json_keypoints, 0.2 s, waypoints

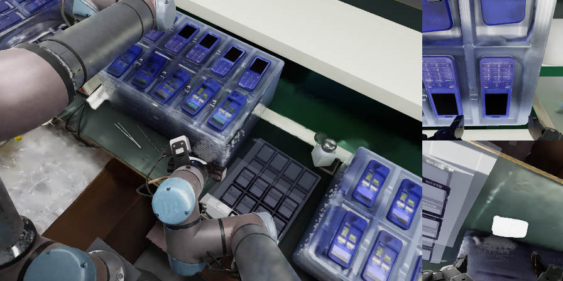R 404 213 77, 58 23 -78, -38 93 -1, 88. L 695 566 237, 50 0 -87, 0 100 0, 88. Camera 149 2 834, 38 27 -88, 56 -83 0
{"right": {"points": [334.2, 185.1, 170.6, 424.3, 163.2, 77.3, 383.7, 262.8, 76.8]}, "left": {"points": [635.2, 566.0, 341.4, 695.0, 620.1, 237.6, 694.9, 512.6, 237.2]}}

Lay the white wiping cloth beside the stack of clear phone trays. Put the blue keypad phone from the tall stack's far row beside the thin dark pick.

{"right": {"points": [341.3, 212.7, 135.8, 431.5, 190.9, 42.7, 390.8, 290.6, 42.2]}, "left": {"points": [635.0, 566.2, 341.5, 694.8, 620.3, 237.7, 694.7, 512.7, 237.3]}}
